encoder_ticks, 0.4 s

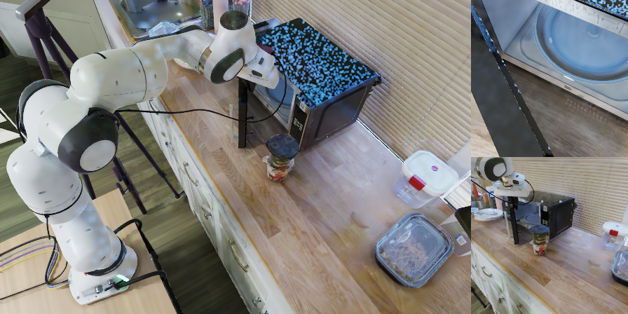R joints 4 5 11 -108 3 133 29, 651 175 236, 31 16 -94, 48 -88 1, 0. Camera 178 -485 983, 30 49 -82, 85 -53 0
2093,2104,2172,820,2085,3564,2381,0

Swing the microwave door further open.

2113,2017,2201,686,2170,3664,2289,0
